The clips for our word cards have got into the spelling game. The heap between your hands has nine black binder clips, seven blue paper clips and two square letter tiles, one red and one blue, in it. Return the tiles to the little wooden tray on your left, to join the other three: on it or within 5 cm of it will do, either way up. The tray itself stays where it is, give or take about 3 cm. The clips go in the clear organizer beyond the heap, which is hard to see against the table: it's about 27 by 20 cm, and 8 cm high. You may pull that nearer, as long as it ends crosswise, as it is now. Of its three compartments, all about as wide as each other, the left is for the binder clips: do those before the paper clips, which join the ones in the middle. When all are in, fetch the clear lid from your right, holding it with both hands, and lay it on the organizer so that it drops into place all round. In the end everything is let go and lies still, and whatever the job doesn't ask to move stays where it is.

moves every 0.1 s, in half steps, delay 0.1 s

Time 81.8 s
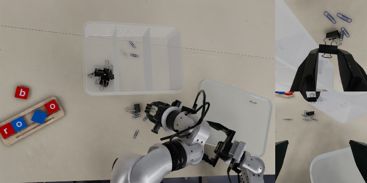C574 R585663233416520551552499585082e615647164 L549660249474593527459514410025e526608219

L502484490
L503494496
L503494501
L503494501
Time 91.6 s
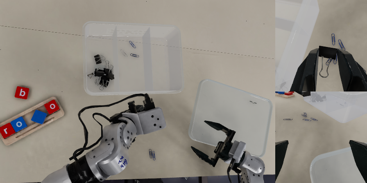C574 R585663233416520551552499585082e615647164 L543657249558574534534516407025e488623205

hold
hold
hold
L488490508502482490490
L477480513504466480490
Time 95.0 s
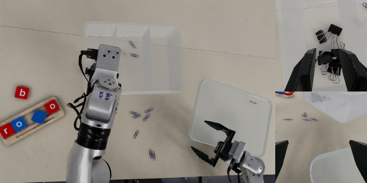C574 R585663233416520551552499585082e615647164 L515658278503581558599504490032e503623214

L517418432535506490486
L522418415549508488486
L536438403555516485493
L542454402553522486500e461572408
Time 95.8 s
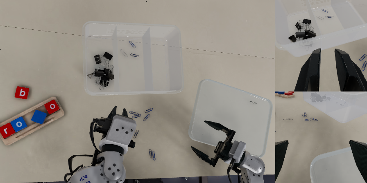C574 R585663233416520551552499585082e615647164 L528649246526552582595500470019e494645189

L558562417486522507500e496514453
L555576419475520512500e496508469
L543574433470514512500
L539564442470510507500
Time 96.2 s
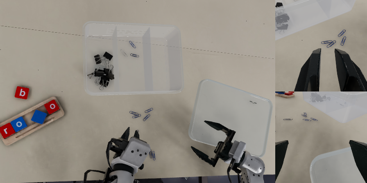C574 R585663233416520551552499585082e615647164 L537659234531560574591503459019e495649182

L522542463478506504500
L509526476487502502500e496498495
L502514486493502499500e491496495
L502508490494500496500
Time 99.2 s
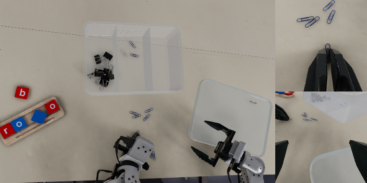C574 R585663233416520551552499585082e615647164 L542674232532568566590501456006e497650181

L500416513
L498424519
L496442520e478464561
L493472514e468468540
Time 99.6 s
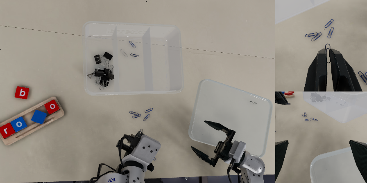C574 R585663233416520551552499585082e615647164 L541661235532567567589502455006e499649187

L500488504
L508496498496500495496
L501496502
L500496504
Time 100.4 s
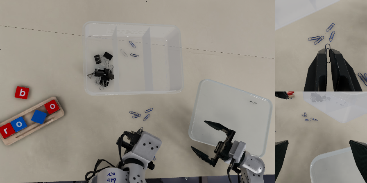C574 R585663233416520551552499585082e615647164 L541660236533568566589501455006e496646191

hold
hold
L497482521507496497496
L493464541513490494496
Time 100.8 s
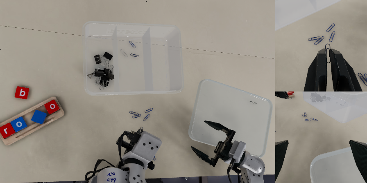C574 R585663233416520551552499585082e615647164 L541658238533566568590500456006e496644194

L484446574514484493496
L476436595511478495496e493450561
L473452610486478504496e499418587
L472476613460482510496
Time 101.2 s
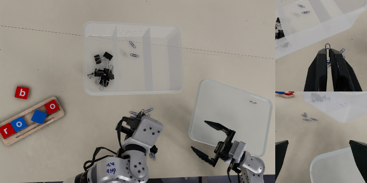C574 R585663233416520551552499585082e615647164 L538647253526561575594503465006e498636202

L478532599441486515496
L478576584432488519496
L476600562445490519496
L469604548458492520496
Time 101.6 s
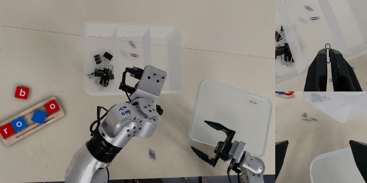C574 R585663233416520551552499585082e615647164 L539653269519584551595497469006e507621216

L472592529478494515496
L472572524493494512496
L481540516500496509496
L495510513503500507496
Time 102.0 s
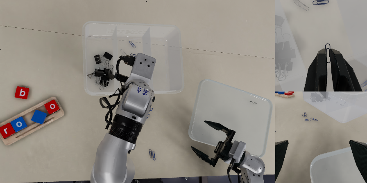C574 R585663233416520551552499585082e615647164 L537667273514590541596498472006e517615219

L495498509503500505514
L495498504502500504513
L495498504502500504510
L497496504
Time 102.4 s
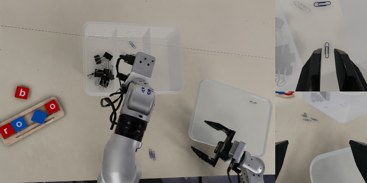C574 R585663233416520551552499585082e615647164 L537667273513590542596499472018e520614219

L495498503
L495498503
L496498502
L496498502
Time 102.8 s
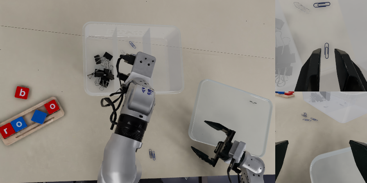C574 R585663233416520551552499585082e615647164 L537667273513590542596500471018e520614219

hold
hold
hold
hold
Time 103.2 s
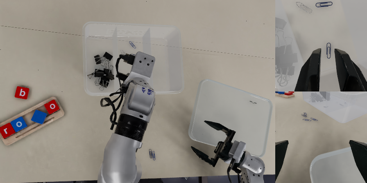C574 R585663233416520551552499585082e615647164 L537667274512590542596500472018e519614219

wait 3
L503476496
L506452493
L513424485505502496500
L514410478510502493500
L519394460530506484500
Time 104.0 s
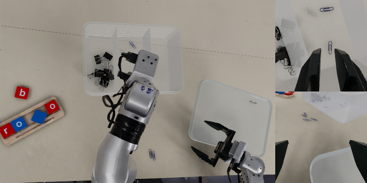C574 R585663233416520551552499585082e615647164 L535656272509589545596504473018e514616218

L525386446547510478500
L540404426562528466500
L533432449545524474500
L516460477526512485500
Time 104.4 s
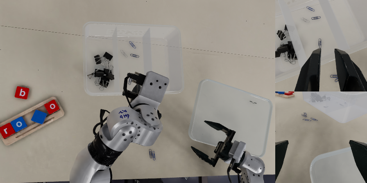C574 R585663233416520551552499585082e615647164 L540645261525572565593501464018e505627214

L504476498508502494500
L501492497e490496498
L501496497
L499496498
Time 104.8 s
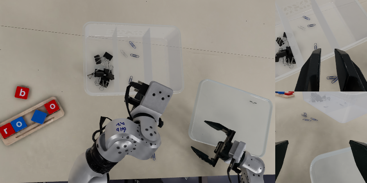C574 R585663233416520551552499585082e615647164 L540642261527569567593501462019e505630212

hold
hold
hold
hold
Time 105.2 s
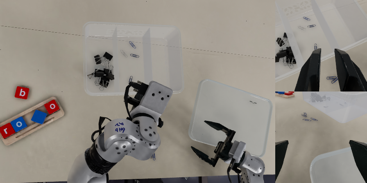C574 R585663233416520551552499585082e615647164 L540641261527569567593500463019e504630211

hold
L508512479502508499500
L516520459504516498500
L528542434503530501500
L537558418499538503500e466530461
L534580422493540508500e474528464
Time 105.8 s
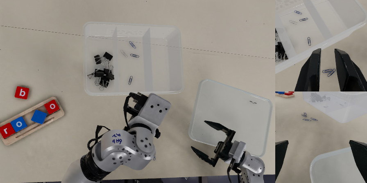C574 R585663233416520551552499585082e615647164 L544649251538569562586498449019e501635207

L524592438491534513500
L518584458489526514500
L507570472490518516500
L501540488496510511500e489494501
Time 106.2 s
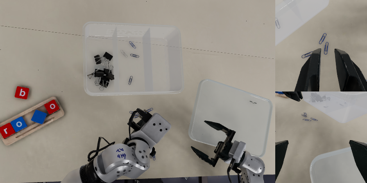C574 R585663233416520551552499585082e615647164 L548662242544575549576499435019e498639202

L496524497499504507500e487490502
L496508502
L504502503
L500500504
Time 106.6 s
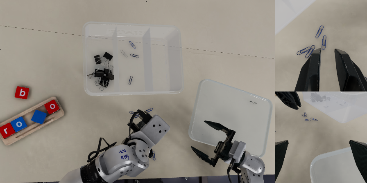C574 R585663233416520551552499585082e615647164 L548665241543577547574499433019e497638202

L498502505
L497500504
hold
hold
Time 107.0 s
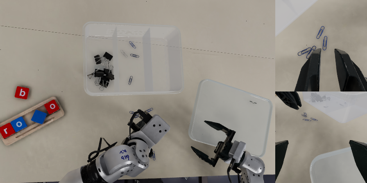C574 R585663233416520551552499585082e615647164 L547665241543577548575500433019e497638202

hold
L505514506500502500500
L508528512500504500500
L509546518498506501500
L509554518501508502500
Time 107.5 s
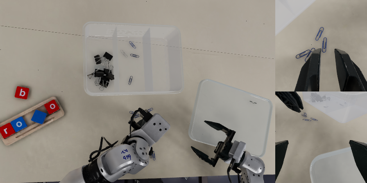C574 R585663233416520551552499585082e615647164 L549669242544577546573499431019e497638202

L504548514
L500538509
L498522505
L494514501
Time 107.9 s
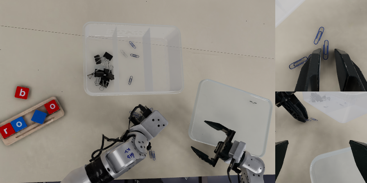C574 R585663233416520551552499585082e615647164 L551674245546575547571500430019e498639202

L491514495495500504482
L491512495495500504482
L488514494495498504494
L490514494495498504500
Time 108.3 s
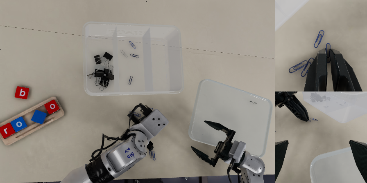C574 R585663233416520551552499585082e615647164 L551674245547575547571500429006e498639202

L490512494495498504500
L490512494495500504500
L490492494
L490472494
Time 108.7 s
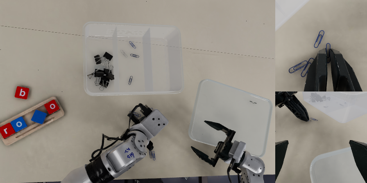C574 R585663233416520551552499585082e615647164 L551674245546576547571500430006e498638202

L491442500
L498414510
L498418519
L493436519
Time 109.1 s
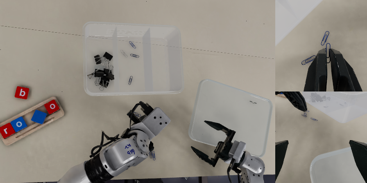C574 R585663233416520551552499585082e615647164 L548664246543578545571501430006e498635205

L494462516e485466516
L499480507e486476509
L507490501
L511492499
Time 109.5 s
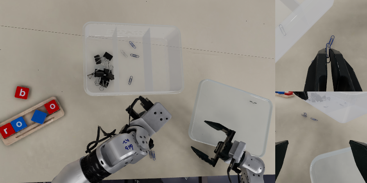C574 R585663233416520551552499585082e615647164 L547661247543578545571501430006e497631207

L508490503
L506488504
L506490504
L504494503
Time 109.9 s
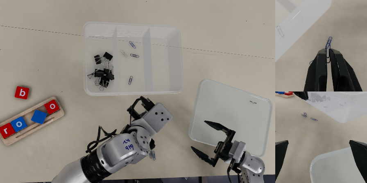C574 R585663233416520551552499585082e615647164 L547660247544578545571500429006e497631208

L501496502
hold
hold
hold
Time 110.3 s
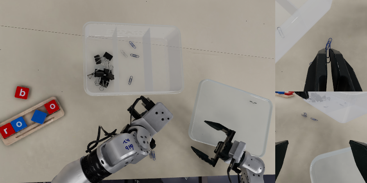C574 R585663233416520551552499585082e615647164 L547660248545577545571500430006e496630208

hold
L495474509504500498495
L493448519506500495495
L485416534508502494495
L477398544507504492495e482418522
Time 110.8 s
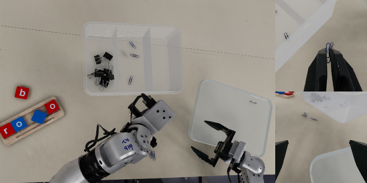C574 R585663233416520551552499585082e615647164 L546648252547573549570502429006e496622211

L467434566493504503495e500404529
L463482582481502516495
L467554584474498525495
L463598577476494529495
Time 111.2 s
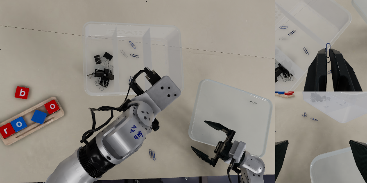C574 R585663233416520551552499585082e615647164 L544642264546578541567499426006e500612215

L471614560481494525495
L471602551491494522495
L474582539496496515495
L479566530501496511495
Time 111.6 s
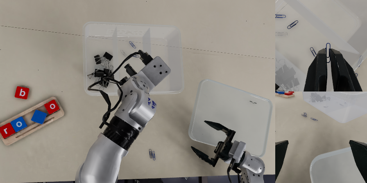C574 R585663233416520551552499585082e615647164 L543661271539586532568497427006e512612219

L485536520504498509496
L493516512503498507495
L492504506503498507514
L491502504501500506513
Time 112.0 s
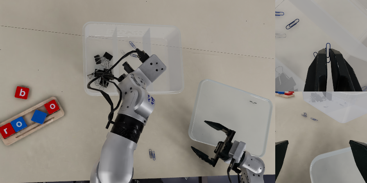C574 R585663233416520551552499585082e615647164 L543666273538586533569498428009e517614219

L491498504503500505509
L489500505501500506500
L491500504503500505500
L488502503503498505500
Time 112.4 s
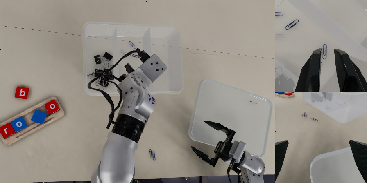C574 R585663233416520551552499585082e615647164 L543666273537587533569498428018e518614219

L493500503
hold
hold
hold
